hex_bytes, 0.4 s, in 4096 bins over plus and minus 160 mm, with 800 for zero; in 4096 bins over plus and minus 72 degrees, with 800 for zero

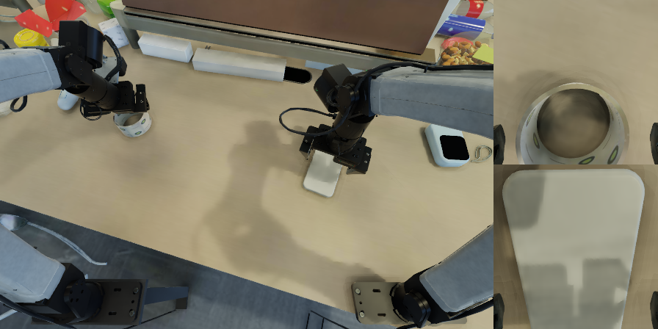R 186 530 266, 1 100 -2, 91 -1 -41, 98. L -321 492 411, -4 91 41, 100 0 8, 98. Camera 562, -2 90 44, 100 2 0

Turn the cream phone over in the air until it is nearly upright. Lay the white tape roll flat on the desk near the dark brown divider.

8017FC8948008008000007D28028E38018027FC000
